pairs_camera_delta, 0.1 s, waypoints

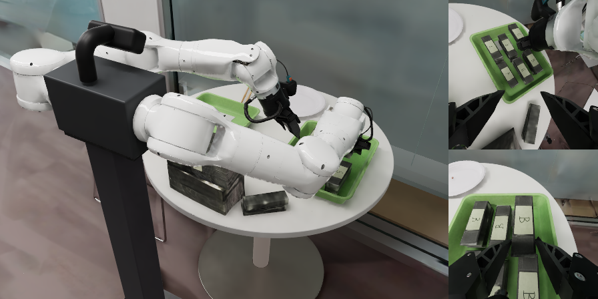R 404 -1 1391, 28 34 90, 86 32 -39, 41. L 197 -52 1257, 46 66 59, 43 41 -80, 65. Camera 922, -1 -80 -60

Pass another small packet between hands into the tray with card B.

R: position x=+11 y=+3 z=+0 rotation rx=-1.6 ry=+1.3 rz=-0.9 grip=-16 | L: position x=-21 y=+88 z=-14 rotation rx=+2.9 ry=+2.7 rz=+11.7 grip=+1
